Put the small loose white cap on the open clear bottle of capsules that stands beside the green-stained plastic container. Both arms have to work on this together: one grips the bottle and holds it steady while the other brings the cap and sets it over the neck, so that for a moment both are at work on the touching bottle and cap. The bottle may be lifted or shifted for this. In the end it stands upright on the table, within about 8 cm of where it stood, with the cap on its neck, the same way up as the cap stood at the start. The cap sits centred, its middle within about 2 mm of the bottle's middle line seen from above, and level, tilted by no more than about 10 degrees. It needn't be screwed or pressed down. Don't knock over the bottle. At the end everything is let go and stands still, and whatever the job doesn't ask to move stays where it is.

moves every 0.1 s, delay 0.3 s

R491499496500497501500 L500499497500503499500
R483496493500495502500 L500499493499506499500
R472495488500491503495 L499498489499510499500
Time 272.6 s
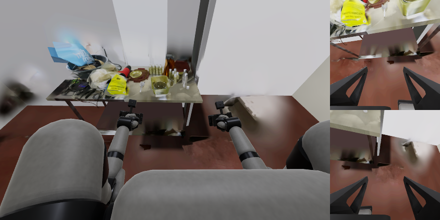C546 R586660381511568573598480503089e577605264 L447657382489565575598519498089e455605264

R466496484499490503495 L499499486498512498500
R469497484499490503500 L498500486498511498500
R469497484499490504495 L497498487499511498492
R469496483500490503495 L498497487499512498492
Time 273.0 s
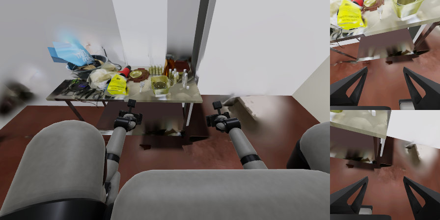C546 R577657378502567574597482514085e578605260 L448655380500565576598516486089e451604260

R467496483500490503500 L496496487499512499500
R466497483499490504495 L496496487499512499500
R467495483499490504495 L498496487499512498500
R467494484499490503500 L497497487499511498500
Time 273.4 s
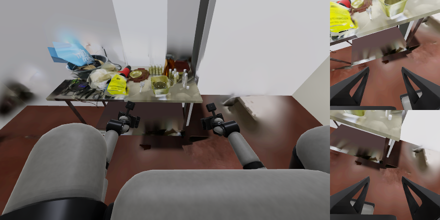C546 R564655372489567573595485527080e581606255 L449654375514566574595513470080e443602255

R467495484499489503500 L497496487499512498493
R467495484499489503500 L498496486499512498493
R467494484500490504500 L497495487500512499495
R466494484500490504491 L498495487500512498500
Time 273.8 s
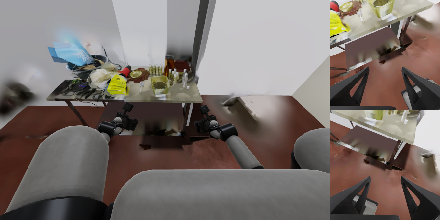C546 R551653366476567570591489541075e583606251 L449653370528566570589510455078e437599251

R467494484500489503491 L498496486499512498500
R467493485500489503495 L497496487499512499500
R468491486501490503500 L498495488499512498492
R467491487501489503500 L498495487499512498492
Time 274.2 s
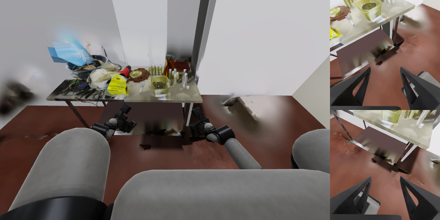C546 R537652359463567565584494554066e585605249 L449651365541565564580507441073e431595249

R467490488501489503500 L496496487499511498500
R470490489501490503492 L495499486498511499500
R473489491502491503492 L496499487498510499500
R477491492501493502495 L496497490499509499500
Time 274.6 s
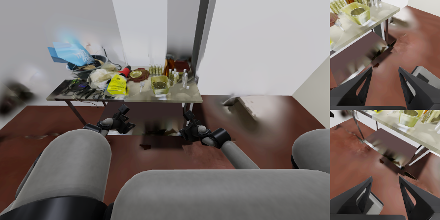C546 R524650351451566558575498566066e586604249 L450648361554563556569505428065e427592247

R482493494501494502500 L495498492499507499500
R488493498501496501500 L495499495499504499500
R490494499501497501500 L496498494500505499493
R490495499501497501500 L497497493500506499493
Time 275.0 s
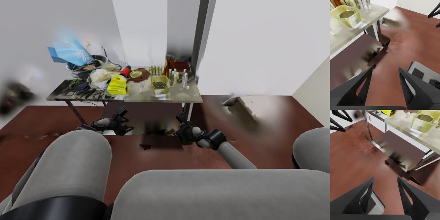C546 R515648347444564553568500573058e587603250 L450647357562563547559503419065e424589247

R490495498501497501500 L495497493499506499500
R491495499501497501500 L496498493499506499500
R492495499501497501500 L495498494499505500500
R494495501 L496497498500503500500
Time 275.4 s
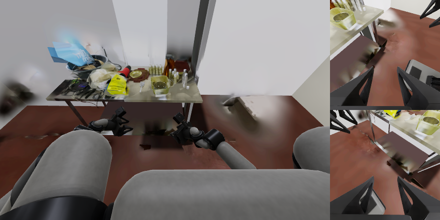C546 R511647346441563550565500576058e587603251 L451647354566562542552501415058e423588247

R497495502 L496496497500504499500
R499496502 L496496494499506499500
R499497502 L496498495499505500500
R499497502 L496498499
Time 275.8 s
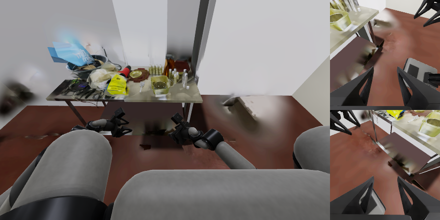C546 R510647345440563549563500577058e587603251 L451646352570561537547501412058e422587247

R498496502 L497499501
R499497502 L496500500
L497500500
L498500499
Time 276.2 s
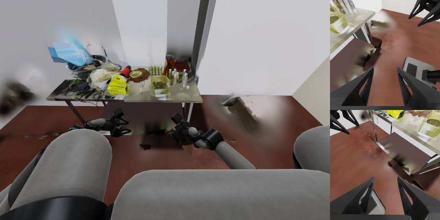C546 R510647345440563549563500577058e587603252 L450645351571561534543500410058e422586248

hold
hold
hold
hold
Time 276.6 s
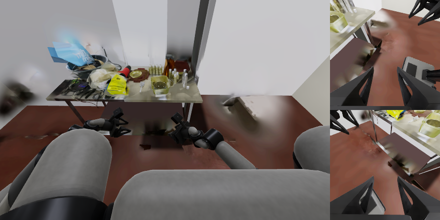C546 R510646345440563549563500578058e587603252 L450645351571562534543500410058e422586248

B505498500
B509496499
B514494500
B517492500
B518492500
B518492500
B517492500
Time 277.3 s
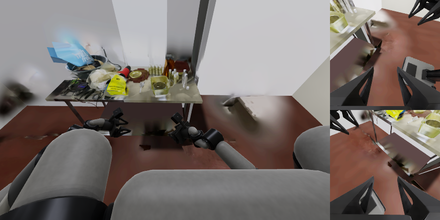C546 R510646346439563549563500578058e587603253 L450645352571562534543500410058e422586249

B517492500
B517492500
B517492500
B517491500
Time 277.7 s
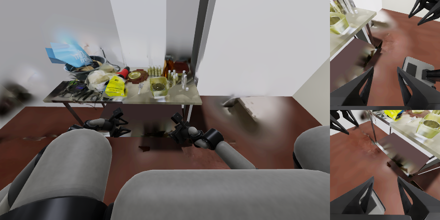C546 R506647347440563550564500577058e583604253 L447646353571562533542500409058e418587250

B518491500
B518491500
B518492500
B518492500
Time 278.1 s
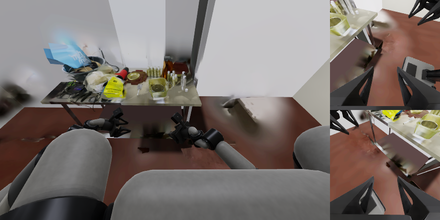C547 R510646347439563549563500578058e587603254 L450645353571562534543500410058e422586250

B517492500
B517492500
B517492500
B517492500
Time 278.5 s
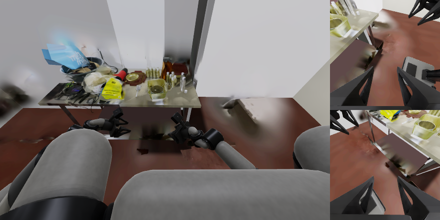C546 R509645350440563550564500577058e585602256 L449644357572562533541500409058e420585254

B517492500
B518491500
B518491500
B518491500
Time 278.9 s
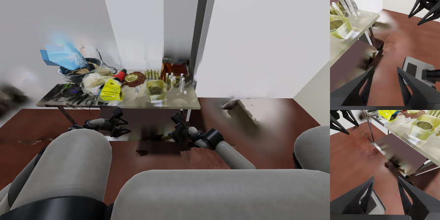C546 R509646350440563550564500577058e585602256 L449645356571562533542500409058e420585253

B518492500
B517492500
B517492500
B517492500
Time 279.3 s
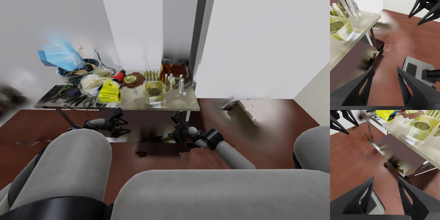C546 R510646347440563550564500577058e586602252 L450645353571562533542500409058e421585250

B517492500
B518492500
B518492500
B518491500
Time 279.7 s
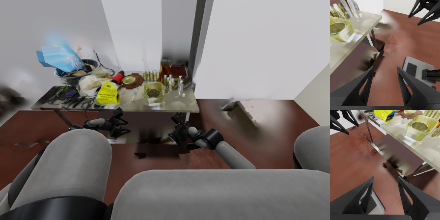C546 R510645350439563549563500578058e588602256 L450644355571562534543500410058e422585252

B517491500
B517491500
B517492500
B517492500
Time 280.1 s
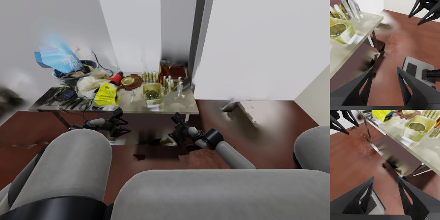C546 R513643347440563549563500577058e590600253 L454642353571562533542500409058e425583250

B518492500
B518492500
B518492500
B517492500
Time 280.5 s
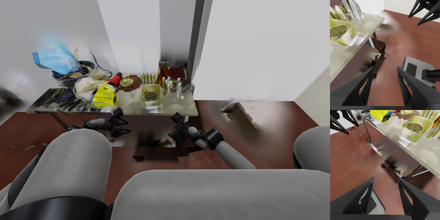C546 R510646349440563550564500577058e586602255 L450645355572562533542500409058e421585253

B517491500
B517491500
B517491500
B518492500
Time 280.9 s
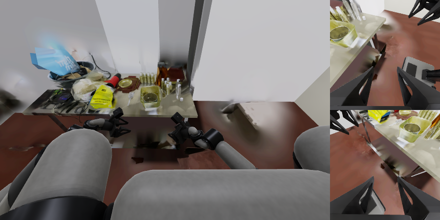C547 R508645348440563550564500577058e585601254 L449644354572562533542500409058e420584251

B518492500
B518492500
B518492500
B517492500
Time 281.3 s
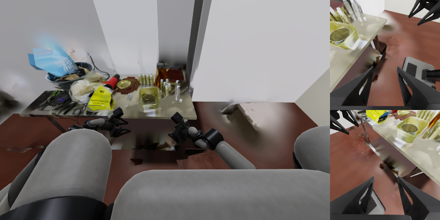C546 R508645349440563550564500577058e585602255 L448644356572562533542500409058e419585253

B517492500
B517492500
B517491500
B517491500
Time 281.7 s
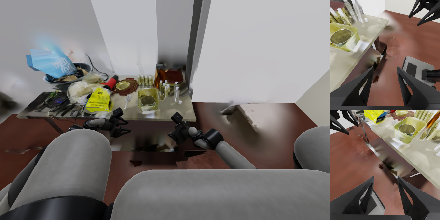C546 R511648347440563550564500577058e588605253 L452647353572562533542500409058e423588251

B518491500
B518492500
B518492500
B518492500
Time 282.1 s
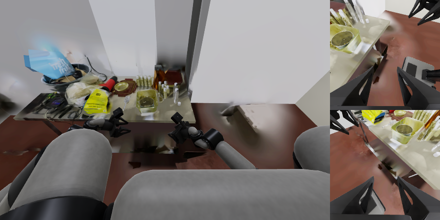C546 R508645350440563550564500577058e584602256 L448644356571562533542500409058e419585253

B517492500
B517492500
B517492500
B517492500
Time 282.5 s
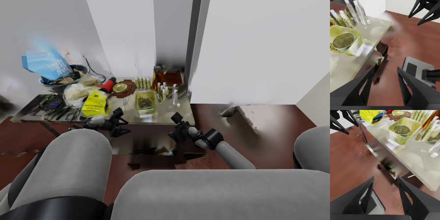C546 R506645350439563549563500578058e584601256 L446644356571562534543500410058e418584253

B517491500
B518491500
B518491500
B518492500
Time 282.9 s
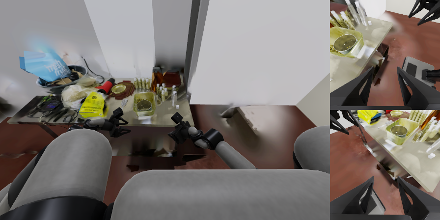C546 R511644348439563549563500578058e589600255 L451643353571562534543500410058e424583250

B518492500
B517492500
B517492500
B517492500
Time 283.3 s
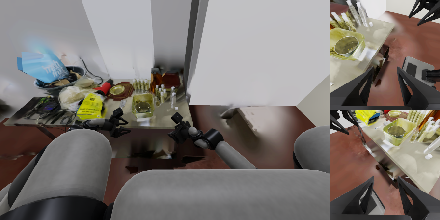C546 R508644351440563549563500577058e585600257 L448643356571562534543500410058e420583253

B517492500
B517492500
B518491500
B518491500
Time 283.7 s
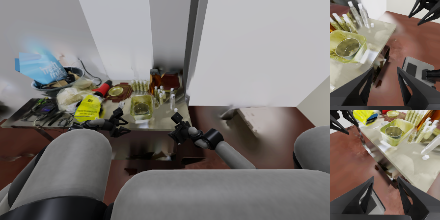C546 R510645350440563550564500577058e587601256 L450644356571562533542500409058e422584253

B518491500
B518492500
B517492500
B517492500
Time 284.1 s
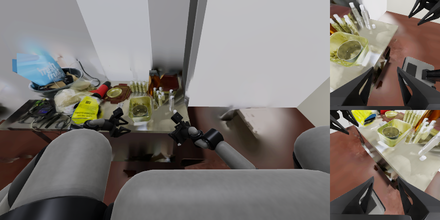C547 R509646349440563550563500577058e586602255 L449645355571562533542500409058e420585252

B517492500
B517492500
B518492500
B518491500
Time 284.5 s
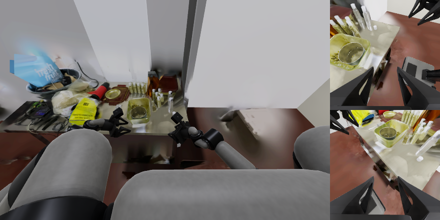C546 R511644348440563550564500577058e587601254 L451643354571562533542500409058e422584251

B518491500
B517491500
B517492500
B517492500
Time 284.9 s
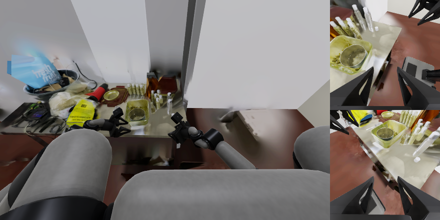C546 R510644350440563550564500577058e585601255 L450643356572562533541500409058e420584254

B517492500
B518492500
B518492500
B518492500
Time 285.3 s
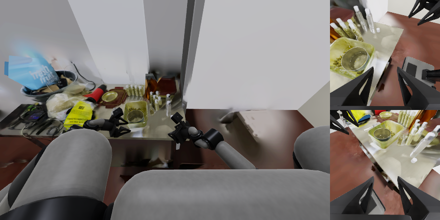C546 R511646347440563550564500577058e587602253 L451645353572562533542500409058e422585251

B517492500
B517491500
B517491500
B517491500
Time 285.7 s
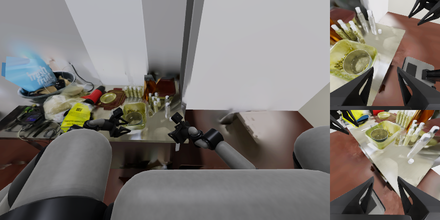C547 R509646348440563550564500577058e586602254 L450645354572562533542500409058e421585251

B518492500
B518492500
B518492500
B517492500
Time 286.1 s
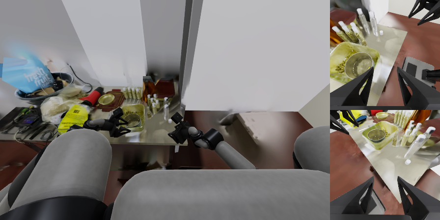C546 R508643348440563550563500577058e585599254 L448642354571562533542500409058e420582251

B517492500
B517492500
B517492500
B518491500
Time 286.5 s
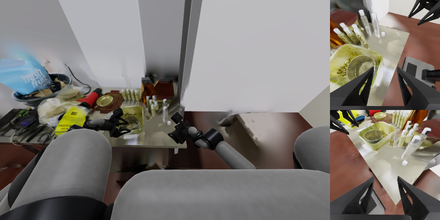C547 R507646352440563550563500577058e584603258 L447645358571562533542500409058e419586255

B518491500
B518491500
B518492500
B517492500
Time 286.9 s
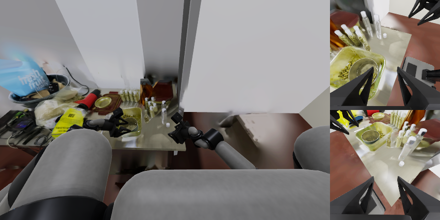C546 R509645349440563550564500577058e586601255 L449643355571562533542500409058e420584252

B517492500
B517492499
B517492500
B518492500
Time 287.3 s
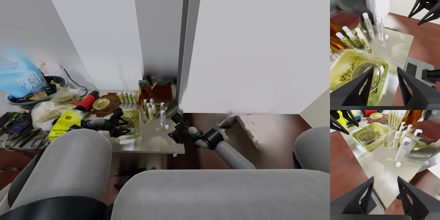C547 R507646347440563550564500577058e584602253 L448645353571562533542500409058e419585250

B518491500
B518491500
B517491500
B517492500
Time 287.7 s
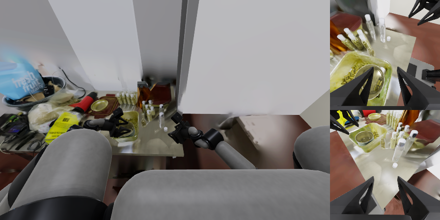C546 R510648351440563550564500577058e587604257 L451647357571562533542500409058e422587254

B513494500
B508496500
hold
hold
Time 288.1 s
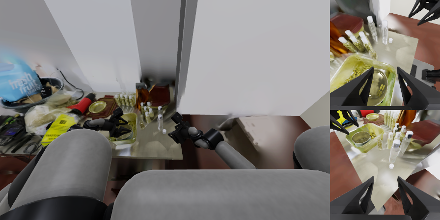C546 R510644349440563550564500577058e587600254 L451643355571562533542500409058e422583251

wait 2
R498507504 L503503510499501501493
R495514508 L506505519499503503493
R492523512500501500491 L511505530499505505486
R488526514499501501491 L512503536499506506491
